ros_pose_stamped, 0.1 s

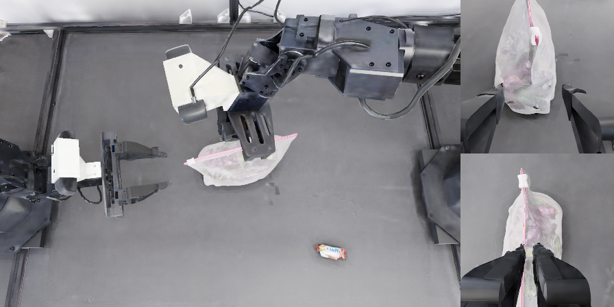R 69 20 197, -10 39 -92, 97 24 0, 4. L 38 133 109, 16 -97 -19, -99 -16 -1, 45. Camera -117 5 680, 30 1 -95, -1 -100 -2
right_pose: {position: {x: 0.0695, y: 0.0195, z: 0.1968}, orientation: {x: -0.604, y: -0.770, z: -0.124, w: 0.161}}
right_gripper: {position: 0.0042}
left_pose: {position: {x: 0.0376, y: 0.1331, z: 0.1089}, orientation: {x: 0.585, y: -0.503, z: 0.487, w: 0.409}}
left_gripper: {position: 0.0446}

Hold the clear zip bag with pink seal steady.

right_pose: {position: {x: 0.0676, y: 0.0211, z: 0.1947}, orientation: {x: -0.604, y: -0.772, z: -0.120, w: 0.159}}
right_gripper: {position: 0.0030}
left_pose: {position: {x: 0.0377, y: 0.1333, z: 0.1089}, orientation: {x: 0.585, y: -0.503, z: 0.487, w: 0.409}}
left_gripper: {position: 0.0438}
